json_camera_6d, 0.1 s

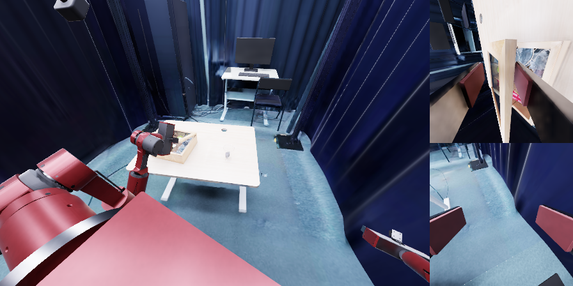R 685 389 609, 40 13 91, 84 34 -42, 92. L -221 -22 832, 24 -1 97, -18 98 5, 38. Base. Head 31 39. Camera 674, 0 -78 -63
{"right": {"position": [0.685, 0.389, 0.609], "rotation": [0.358, -0.933, -0.024, 0.845, 0.335, -0.418], "gripper": 0.092}, "left": {"position": [-0.221, -0.022, 0.832], "rotation": [0.954, 0.186, -0.234, -0.179, 0.983, 0.052], "gripper": 0.038}, "base": [0.000, 0.000, 0.000], "head": [0.547, 0.679]}

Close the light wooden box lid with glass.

{"right": {"position": [0.685, 0.389, 0.609], "rotation": [0.359, -0.933, -0.024, 0.845, 0.336, -0.417], "gripper": 0.092}, "left": {"position": [-0.222, -0.013, 0.835], "rotation": [0.954, 0.182, -0.237, -0.172, 0.983, 0.062], "gripper": 0.037}, "base": [0.000, 0.000, 0.000], "head": [0.545, 0.678]}
